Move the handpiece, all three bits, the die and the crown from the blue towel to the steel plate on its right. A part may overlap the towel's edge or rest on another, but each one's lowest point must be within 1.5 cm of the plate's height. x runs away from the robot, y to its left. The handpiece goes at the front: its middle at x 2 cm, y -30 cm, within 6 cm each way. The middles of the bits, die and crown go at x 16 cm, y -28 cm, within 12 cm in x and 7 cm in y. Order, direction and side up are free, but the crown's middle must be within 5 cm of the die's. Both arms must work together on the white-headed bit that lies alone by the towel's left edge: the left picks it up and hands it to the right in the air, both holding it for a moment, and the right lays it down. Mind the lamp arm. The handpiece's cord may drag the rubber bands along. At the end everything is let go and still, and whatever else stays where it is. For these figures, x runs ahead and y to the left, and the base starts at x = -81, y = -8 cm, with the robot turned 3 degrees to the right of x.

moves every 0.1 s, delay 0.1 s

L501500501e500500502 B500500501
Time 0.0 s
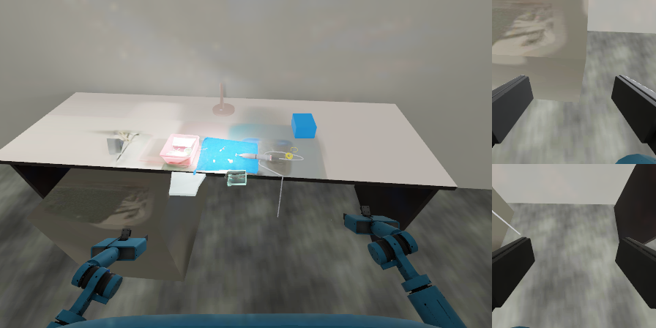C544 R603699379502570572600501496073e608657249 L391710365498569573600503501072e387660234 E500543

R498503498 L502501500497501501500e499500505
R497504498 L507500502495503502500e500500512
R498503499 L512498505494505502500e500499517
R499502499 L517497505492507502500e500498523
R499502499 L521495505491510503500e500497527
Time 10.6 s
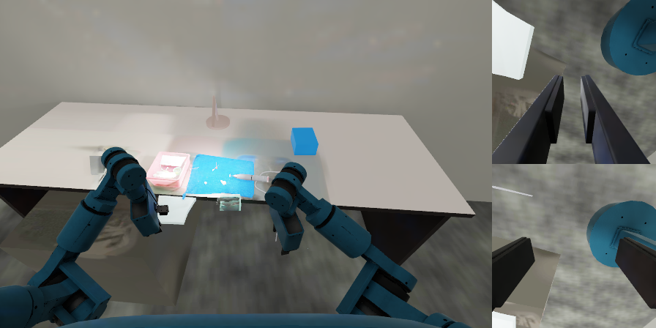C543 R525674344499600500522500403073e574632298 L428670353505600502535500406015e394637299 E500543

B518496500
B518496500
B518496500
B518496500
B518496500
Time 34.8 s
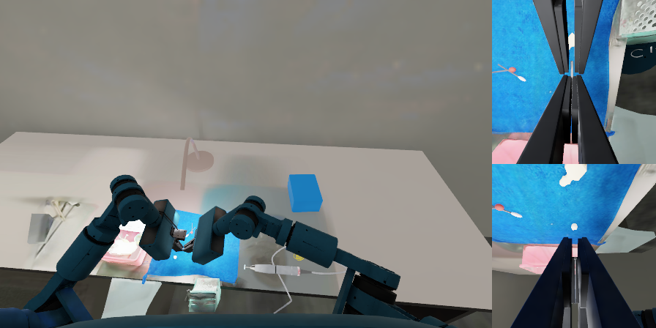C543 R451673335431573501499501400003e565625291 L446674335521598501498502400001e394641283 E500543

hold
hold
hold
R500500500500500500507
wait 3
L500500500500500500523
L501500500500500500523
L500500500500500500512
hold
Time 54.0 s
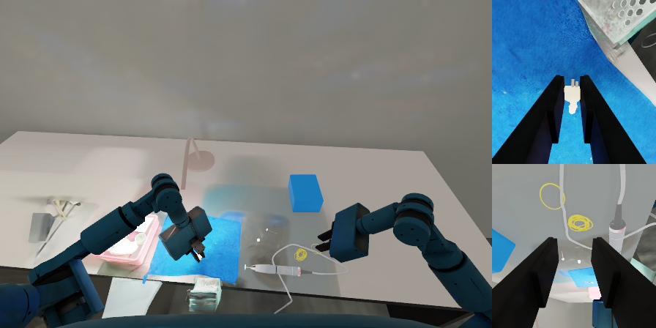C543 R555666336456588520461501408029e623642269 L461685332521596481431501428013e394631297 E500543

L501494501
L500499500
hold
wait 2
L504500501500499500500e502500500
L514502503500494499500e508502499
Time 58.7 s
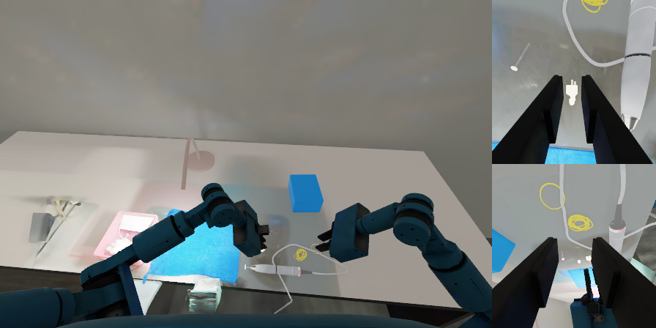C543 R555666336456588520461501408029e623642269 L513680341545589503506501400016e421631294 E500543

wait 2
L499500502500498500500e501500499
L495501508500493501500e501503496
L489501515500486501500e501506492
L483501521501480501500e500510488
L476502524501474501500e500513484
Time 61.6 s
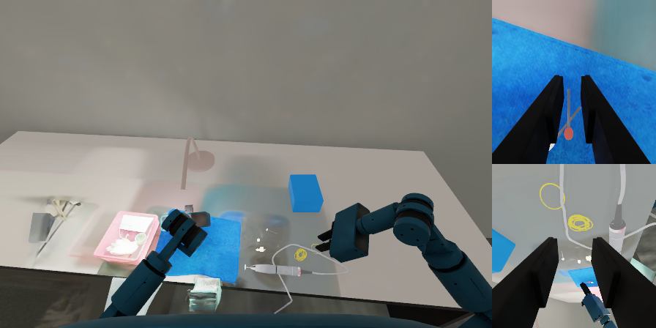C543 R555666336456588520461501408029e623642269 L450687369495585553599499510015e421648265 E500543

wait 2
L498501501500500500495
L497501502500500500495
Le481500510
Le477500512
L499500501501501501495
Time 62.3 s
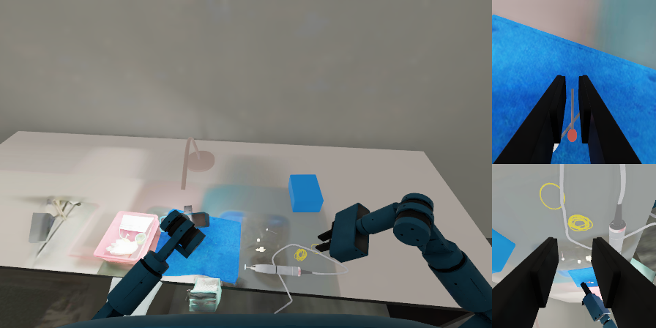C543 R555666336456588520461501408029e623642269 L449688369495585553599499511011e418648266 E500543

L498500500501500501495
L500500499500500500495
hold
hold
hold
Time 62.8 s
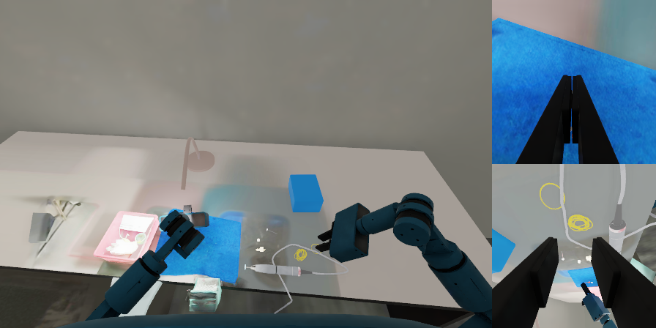C543 R555666336456588520461501408029e623642269 L448688369495584553599500510001e415648267 E500543

hold
L500494500500500500507
L500488500
L500486501e489496513
L500486501e486495515
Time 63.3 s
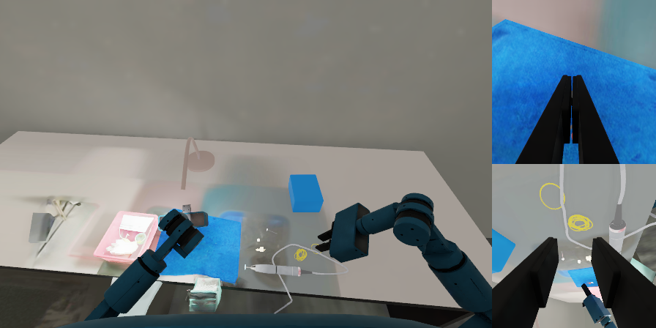C543 R555666336456588520461501408029e623642269 L448686368495585553599500511001e415648268 E500543

L499488501
L500494501
Le497498504
hold
hold
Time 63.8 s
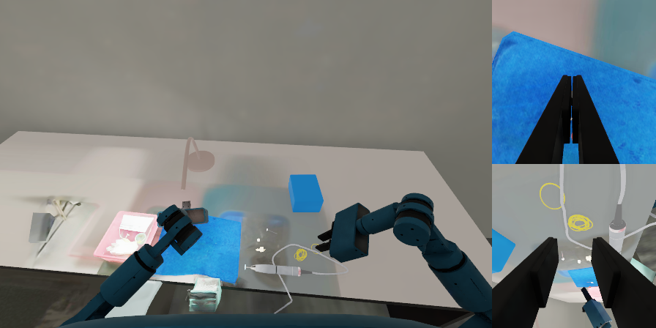C543 R555666336456588520461501408029e623642269 L448682368495585553599500510001e412647272 E500543

hold
hold
L511500503500504500500e502498504
L539500510501514499500e506493513
L570500516501525499500e511487524
L591499516502532499500e515480532
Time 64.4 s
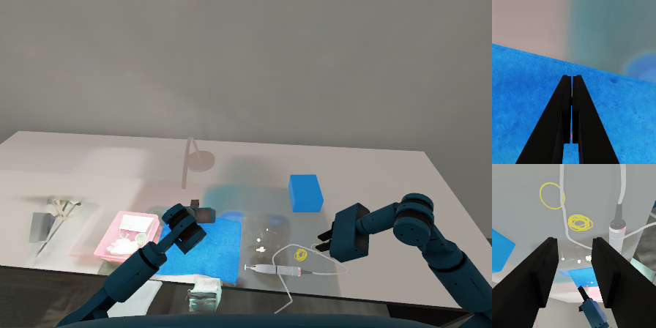C543 R555666336456588519462501408029e623642269 L460682371504584553600499495001e413644276 E500543

L597497513504534498500e517476535
L590496507504532499500e517474533
L575496502504528500500e516474530
L555496501504521500500e512479523
L530497501503511500500e507487513
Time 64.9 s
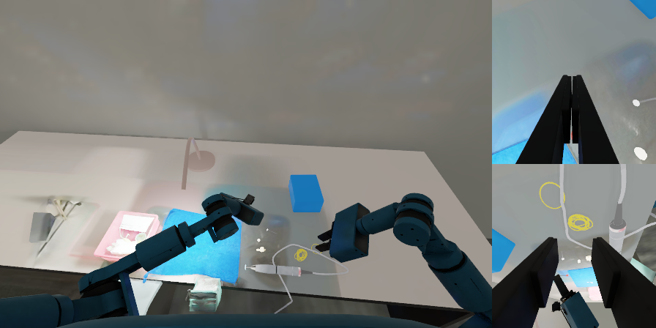C543 R555666336456588520461501408029e623642269 L507681375536581547580500440001e421633292 E500543

L510498501501504500500e502495505
hold
hold
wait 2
L500505500
L500510499
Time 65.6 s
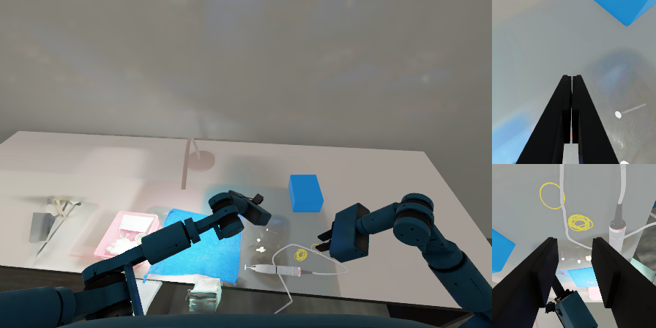C543 R555666336456588520461501408029e623642269 L513681375539580546575501434001e423630295 E500543

L500511499
L500510500
L500509500e505505493
L500506500e505505493
L500504499
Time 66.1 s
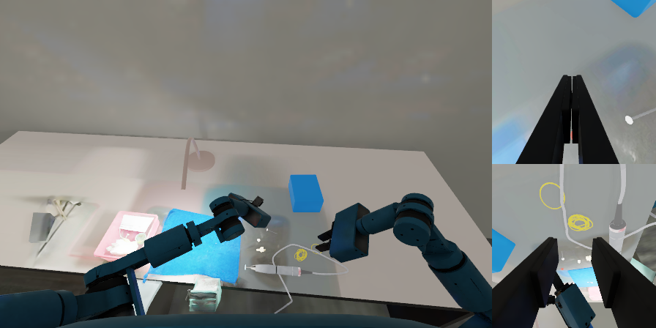C543 R555666336456588520461501408029e623642269 L513685376539579546575501434001e424631293 E500543

L499503500
L500501500500500500514
L500500500500500500513
hold
hold
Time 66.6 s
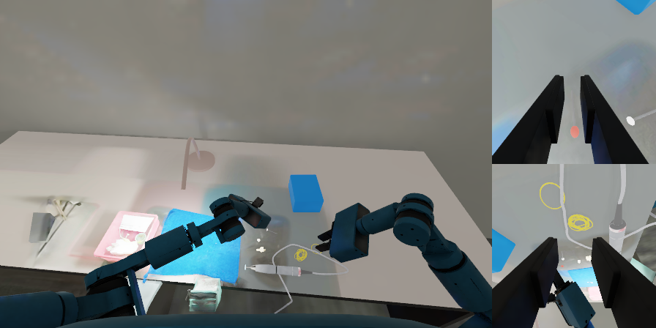C543 R555666336456588520461501408029e623642269 L513686376540579546575501434014e424631293 E500543

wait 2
L500494500
L500488500
L500488500
L500489500
L500488501
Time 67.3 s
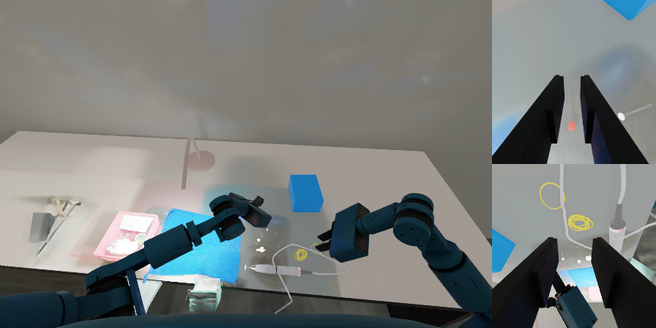C543 R555666336456588520461501408029e623642269 L513683375540580546575500434014e424631293 E500543

L501492501
L501497500
hold
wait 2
L494501499e497503498
L477504496498498500500e488510492
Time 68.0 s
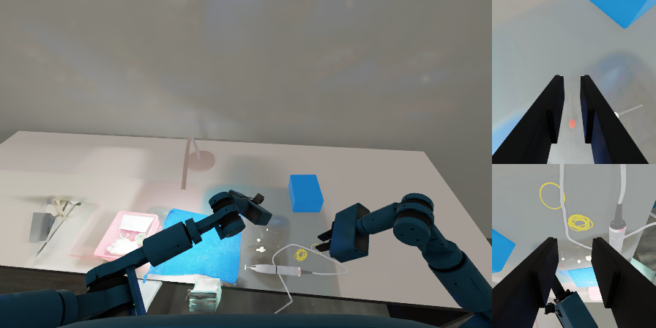C543 R555666336456588520461501408029e623642269 L513679375540579546575500434014e423631293 E500543

L456505493496497501500e478517485
L437507489495496501500e470523477
L423506485495495502500e464525471
L414505481495495503500e462523468
L414502479496495503500e462520467
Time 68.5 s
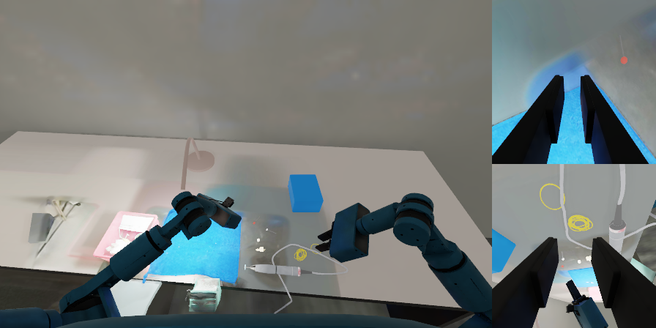C543 R555666336456588520461501408029e623642269 L482681370534584542579498439014e410641283 E500543

L422500478498496504500e466516469
L438498480499498503500e474511475
L463498487499498502500e485506485
L487500495e495502495
hold
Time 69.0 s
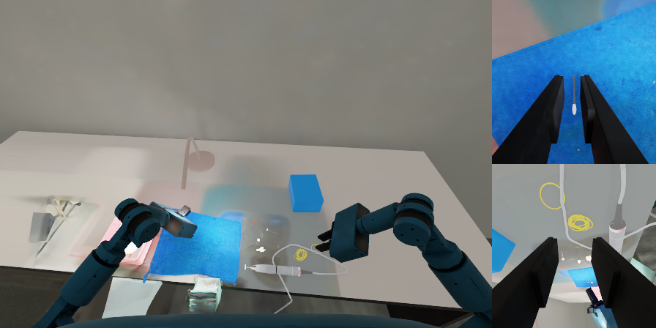C543 R555666336456588519462501408029e623642269 L450681361527587541583501444014e396648270 E500543

hold
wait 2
L500506500e499501498
L502519499500501500500e498503493
L502522497e498503491
L500511498e499502495
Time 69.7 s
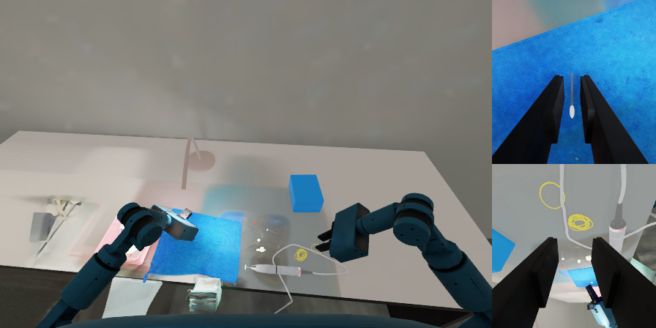C543 R555666336456588520461501408029e623642269 L451686361528587541582500443014e395648269 E500543

L499502499
hold
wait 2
L499501501500500500495
L498502501500500500495
L499502500
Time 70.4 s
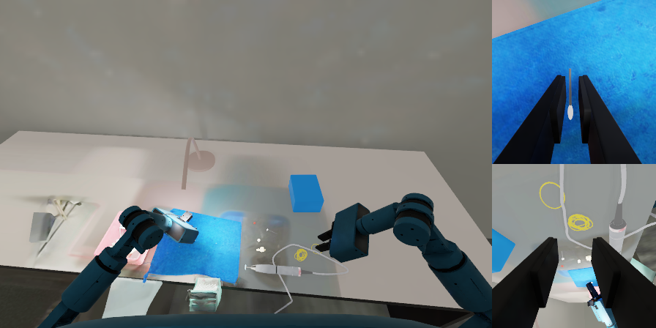C543 R555666336456588520461501408029e623642269 L450687360528587541582501443010e395649268 E500543

hold
L500501500500500500495
L500500500500500500495
hold
hold
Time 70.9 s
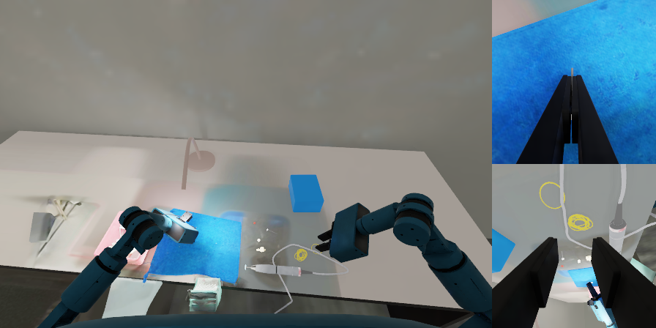C543 R555666336456588520461501408029e623642269 L450688360528587541582501443001e395649268 E500543

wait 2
L500494500
L500488500
L500486501
L500486501
L501488500
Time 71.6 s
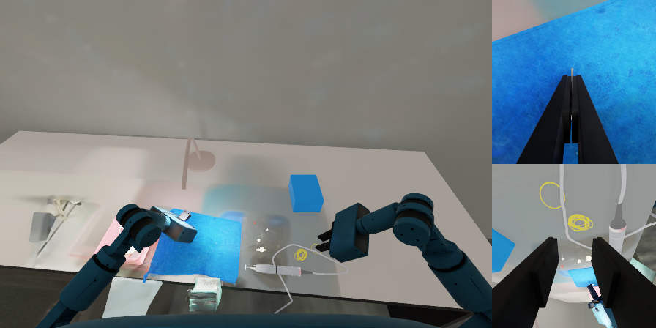C543 R555666336456588520461501408029e623642269 L449685360527587540582501443001e395648268 E500543

L501494500
hold
hold
hold
L516500503500504499500e503498506
L556501507502515496500e512492519
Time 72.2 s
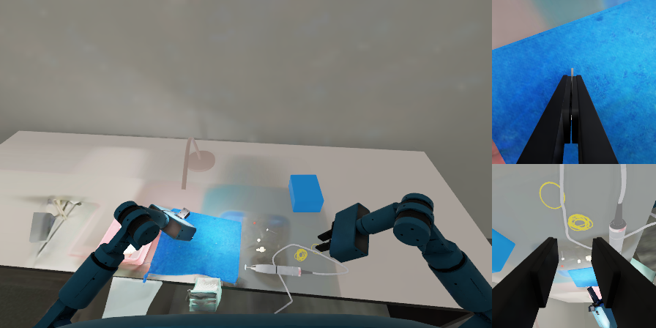C543 R555666336456588520461501408029e623642269 L451682360528587540582500442001e396647271 E500543

L596499508504525493500e523486531
L615497504505529493500e531479539
L610495499506527493500e532476539
L588495495506522495500e527477532
L550496496504513498500e517484520
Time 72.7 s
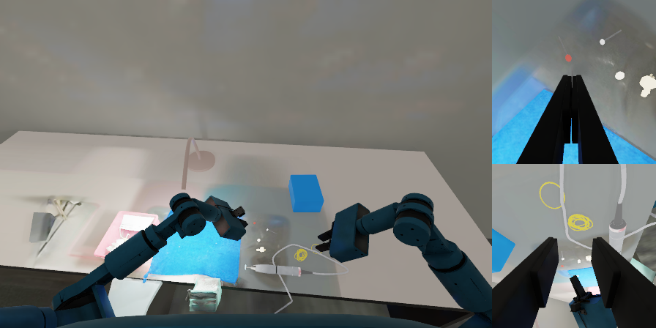C543 R555666336456588520461501408029e623642269 L502681361554579528547499412001e408639286 E500543

L518498499502504499500e506494507
L503499500
hold
hold
hold
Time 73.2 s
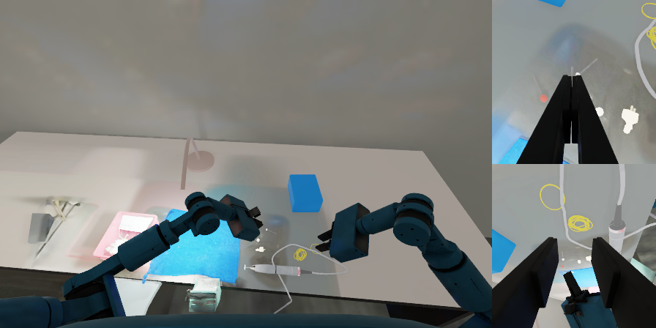C543 R555666336456588520461501408029e623642269 L512680360558577526540501408001e412635291 E500543

hold
L500505500
L500510500
L500511500
L500509500
L500508500
L500506500
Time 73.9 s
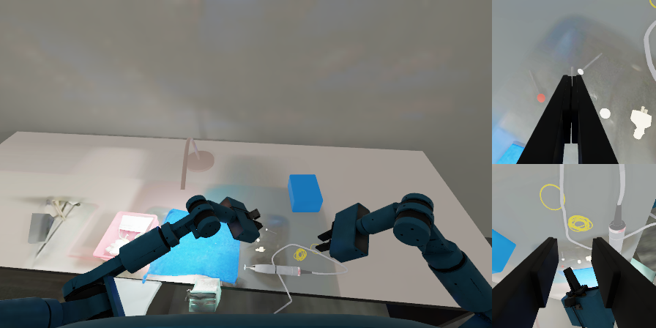C543 R555666336456588520461501408029e623642269 L512684361558577526540501409001e412636290 E500543

L500504500
L500503500
L500501500500501500513
L500500500500501500513
L500500500500500500505
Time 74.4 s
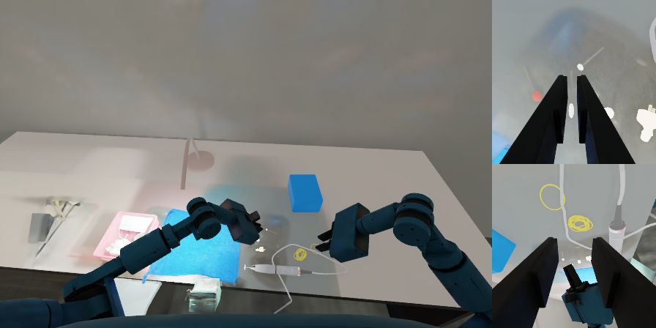C543 R555666336456588520461501408029e623642269 L512686360558577526540501408011e412636290 E500543

hold
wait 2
L500494500
L500488500
L501488500
L500488500500500500517
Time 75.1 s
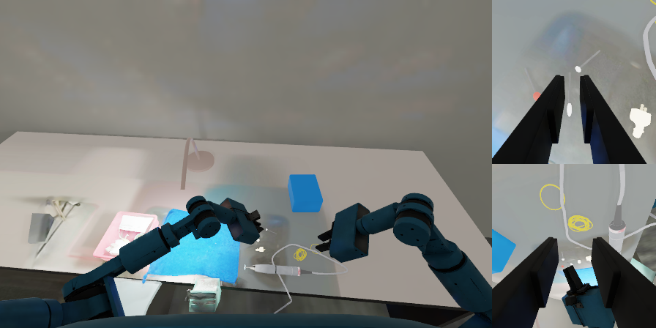C543 R555666336456588520461501408029e623642269 L512684360558577526540501408013e412636290 E500543

L500487500500500500517
L501493501500500500506
hold
hold
hold
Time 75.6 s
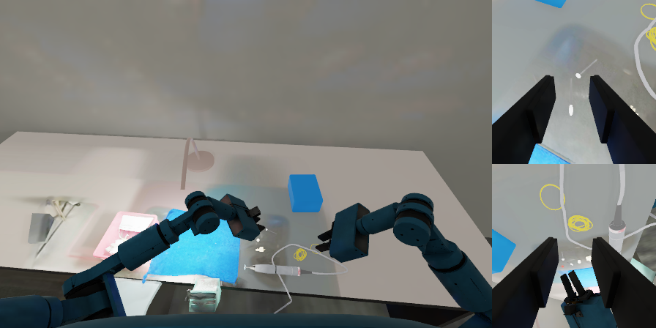C543 R555666336456588520461501408029e623642269 L512680360558577526540501408030e411635291 E500543

L497495496e498502498
L491484488e492505495
L483473481e486508491
L477469477e484509489
L477472478e485508490
L484482485e490505493
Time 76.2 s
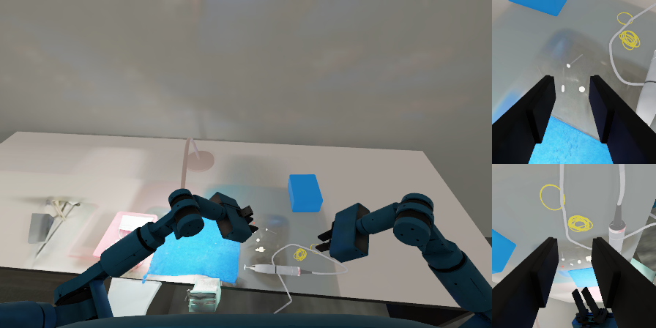C543 R555666336456588520461501408029e623642269 L504668352558577526539501408030e407638288 E500543

L494493495e496502497
hold
hold
hold
hold
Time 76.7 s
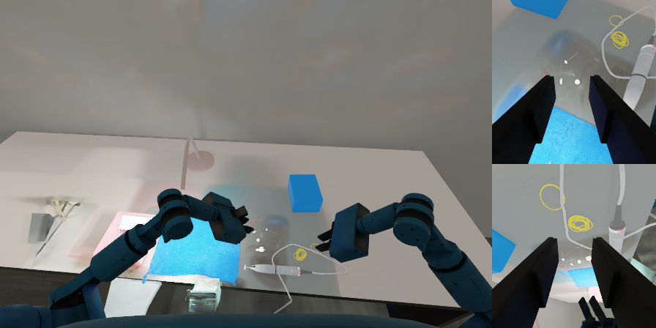C543 R555666336456588520461501408029e623642269 L501664349558577526539501408030e404639287 E500543

hold
hold
hold
hold
hold
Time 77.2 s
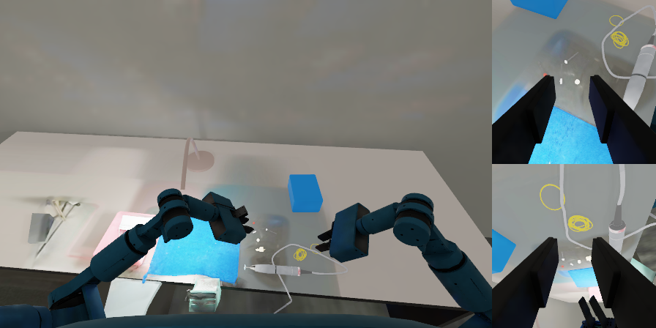C543 R555666336456588520461501408029e623642269 L501664349558577526539501408030e404639287 E500543

hold
hold
hold
hold
hold
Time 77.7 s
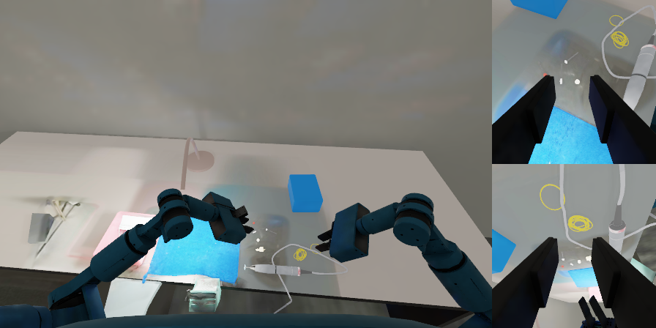C543 R555666336456588520461501408029e623642269 L501664349558577526539501408030e404639287 E500543

done
